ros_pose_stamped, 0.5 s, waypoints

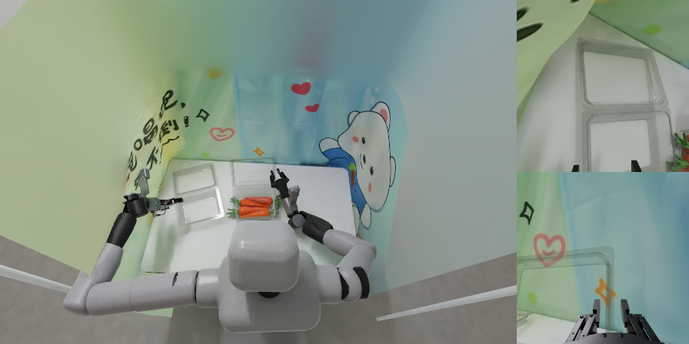R 549 -70 135, 92 34 21, 38 -91 -15, 26. L 396 399 132, 39 -26 -88, 22 -91 36, 68. Camera -103 30 1259, 50 -1 -86, -3 -100 0
right_pose: {position: {x: 0.5490, y: -0.0696, z: 0.1347}, orientation: {x: -0.625, y: -0.063, z: -0.753, w: 0.198}}
right_gripper: {position: 0.0258}
left_pose: {position: {x: 0.3959, y: 0.3990, z: 0.1325}, orientation: {x: 0.960, y: 0.143, z: 0.178, w: 0.162}}
left_gripper: {position: 0.0681}

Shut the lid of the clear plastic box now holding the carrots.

right_pose: {position: {x: 0.5242, y: -0.0814, z: 0.1300}, orientation: {x: -0.624, y: -0.063, z: -0.754, w: 0.197}}
right_gripper: {position: 0.0257}
left_pose: {position: {x: 0.3959, y: 0.3990, z: 0.1323}, orientation: {x: 0.960, y: 0.142, z: 0.179, w: 0.162}}
left_gripper: {position: 0.0689}
